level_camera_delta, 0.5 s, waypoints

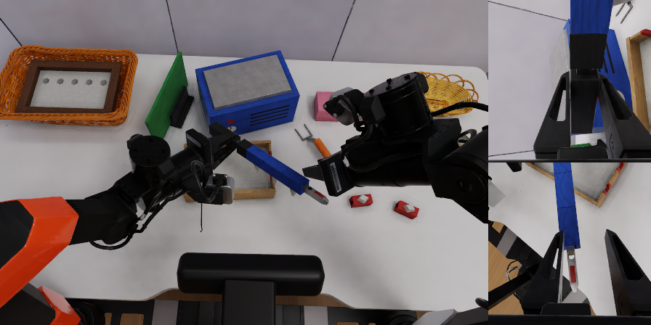R 121 512 224, -51 80 30, 79 31 53, 34. L -12 594 311, 73 27 62, 2 91 -41, 22. Camera 744, 2 91 41, 100 -2 0

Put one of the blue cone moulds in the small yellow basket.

R486506488507486501501 L500500500500500500478
